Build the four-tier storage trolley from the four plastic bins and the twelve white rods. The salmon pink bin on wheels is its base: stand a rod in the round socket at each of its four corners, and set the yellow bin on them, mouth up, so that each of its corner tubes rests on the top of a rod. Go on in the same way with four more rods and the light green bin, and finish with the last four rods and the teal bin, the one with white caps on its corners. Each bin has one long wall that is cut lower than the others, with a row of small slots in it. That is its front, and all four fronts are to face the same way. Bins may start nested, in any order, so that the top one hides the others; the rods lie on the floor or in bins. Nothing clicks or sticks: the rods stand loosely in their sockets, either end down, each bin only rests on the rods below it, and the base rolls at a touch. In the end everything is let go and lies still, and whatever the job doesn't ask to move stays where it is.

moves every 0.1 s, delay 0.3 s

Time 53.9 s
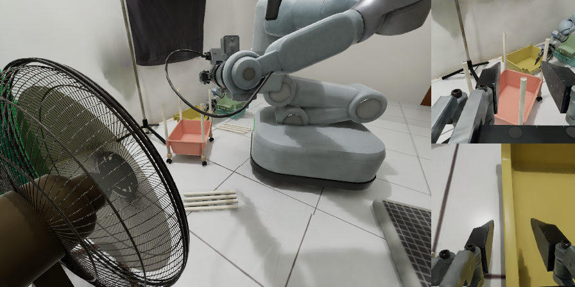C530 R478652609455577454417484553038e575533628 L490535434466520592594501534040e598487375

R500507502500500500491
R500507501500500500492
R501509500500500499494
R499507500
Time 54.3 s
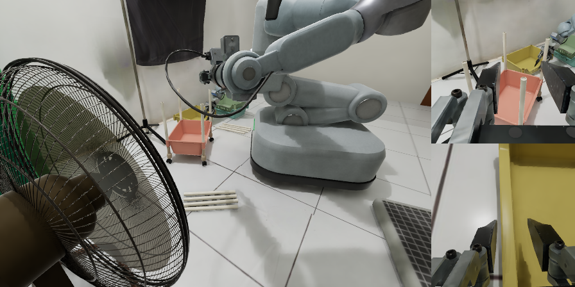C530 R478655609455577454417484553031e573535626 L490535434466520592594501534040e598487375

R500505500500500500487
R500504500500500500487
R501503501500500500479
R500501500500500500486
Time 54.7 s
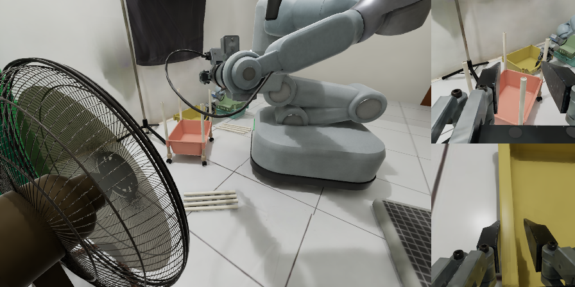C530 R477658610456577454417484553024e571537624 L490535434466520592594501534040e598487375

R500500500500500500494
hold
hold
hold
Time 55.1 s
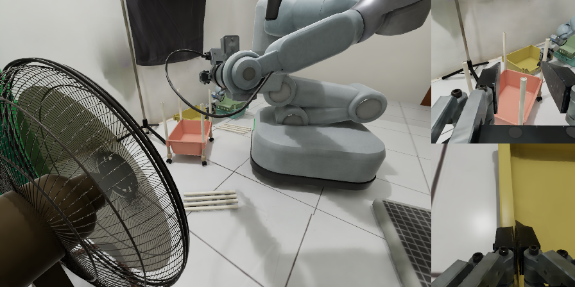C530 R477659610455577454417484553003e571537624 L490535434466520592594501534040e598487375

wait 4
R501493500
R501486500
R509473498500502500497
R513462496499504501497
R525452490499506502497
R533446484499507502497
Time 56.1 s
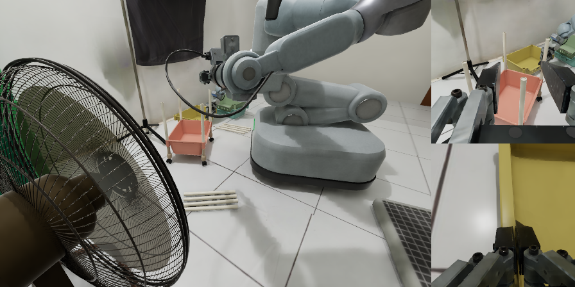C530 R479656610456578454417485554003e574534627 L490535434466520592594501534040e598487375

R538443479499505501497
R536442475499504501497
R530439474499503502497
R528437474499502501497
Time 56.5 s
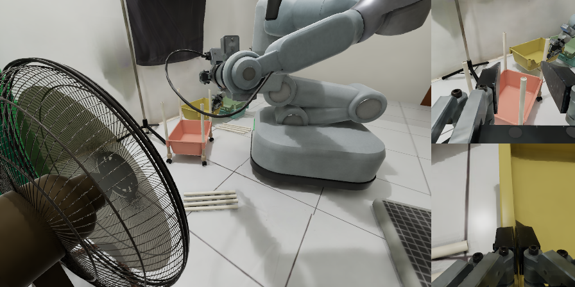C530 R491639609451578460424485563003e588513636 L490535434466520592594501534040e598487375

R519435471
R513435470
R501433468499498502497
R495434469500497502497e484431483
